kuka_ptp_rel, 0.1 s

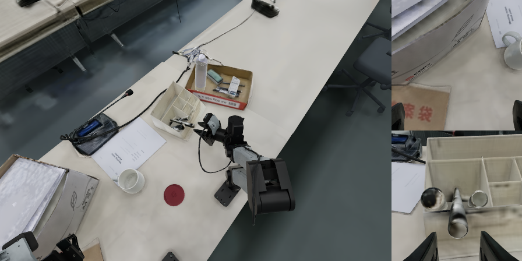R joints -42 64 6 30 -52 -21, 269 -298 105, 94 21 -28, 21 -98 -1, 37. L joints 23 65 83 -76 18 27, 246 275 294, 57 -10 -81, -17 -98 0, 91. Camera 40 -7 830, 28 -34 -90, -75 -66 1

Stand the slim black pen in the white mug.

R: PTP_REL {A1 2.80, A2 4.66, A3 0.28, A4 5.61, A5 2.94, A6 1.77}
R: GRIP(36.9)
L: GRIP(92.0)
